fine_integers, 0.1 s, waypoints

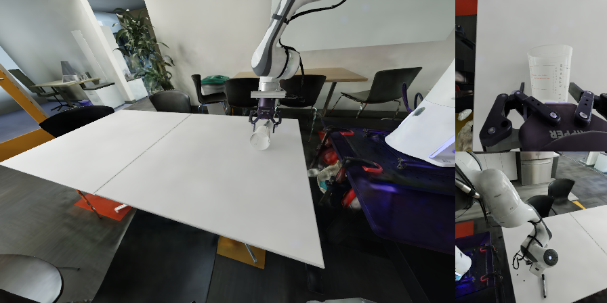R 477 -102 54, 1 44 -90, 100 -8 -3, 88. Camera 457 499 404, 27 -74 -61, -96 -28 -8
47653,-10160,5380,-20411,-18757,-4457,8758

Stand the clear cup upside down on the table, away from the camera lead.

48335,-10299,4698,-19805,-18365,-5729,8760
